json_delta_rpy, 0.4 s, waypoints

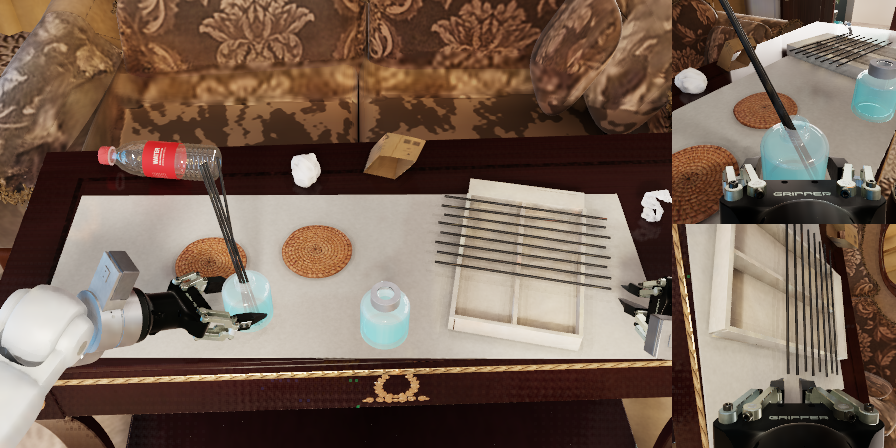R 659 -375 60, 78 14 -61, 62 -15 77, 16. L 673 143 34, 51 -70 -50, -81 -58 0, 68. Camera 8 -3 886, 69 2 -72, 1 -100 -2

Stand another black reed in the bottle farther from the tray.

{"right": {"position": {"x": 27.9, "y": 18.2, "z": -22.0}, "rotation": {"roll": -0.1, "pitch": 0.2, "yaw": 0.2}, "grip": 0.16}, "left": {"position": {"x": 0.0, "y": 0.0, "z": 0.1}, "rotation": {"roll": -0.1, "pitch": 0.3, "yaw": 0.0}, "grip": 0.56}}
